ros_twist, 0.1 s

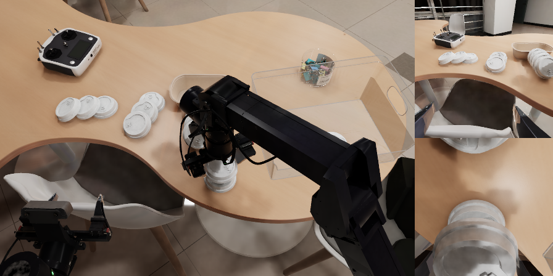R 356 3 54, 1 0 -100, 39 -92 1, 79. L 246 294 124, 98 -1 -17, -2 -100 -5, 88. Camera 2 2 699, 56 4 -83, 1 -100 -5

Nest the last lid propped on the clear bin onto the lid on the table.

right_twist: {linear: {x: -0.007, y: 0.004, z: -0.077}, angular: {x: 0.00, y: 0.00, z: 0.00}}
right_gripper: {position: 0.066}
left_twist: {linear: {x: 0.000, y: 0.000, z: 0.000}, angular: {x: 0.00, y: 0.00, z: 0.00}}
left_gripper: {position: 0.088}
